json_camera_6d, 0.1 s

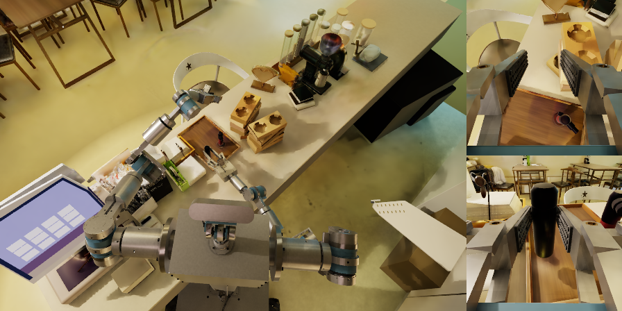R -135 -22 1485, -58 -58 58, 81 -51 29, 31. L -86 -298 1393, 34 -20 92, 87 44 -23, 41. Camera 1406, 2 -48 -87
{"right": {"position": [-0.135, -0.022, 1.485], "rotation": [-0.129, -0.635, -0.761, 0.807, -0.513, 0.292], "gripper": 0.031}, "left": {"position": [-0.086, -0.298, 1.393], "rotation": [0.356, -0.878, -0.319, 0.870, 0.436, -0.231], "gripper": 0.041}}

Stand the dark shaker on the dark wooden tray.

{"right": {"position": [-0.136, -0.045, 1.510], "rotation": [-0.120, -0.647, -0.753, 0.832, -0.479, 0.280], "gripper": 0.025}, "left": {"position": [-0.086, -0.298, 1.392], "rotation": [0.354, -0.879, -0.320, 0.870, 0.435, -0.233], "gripper": 0.042}}
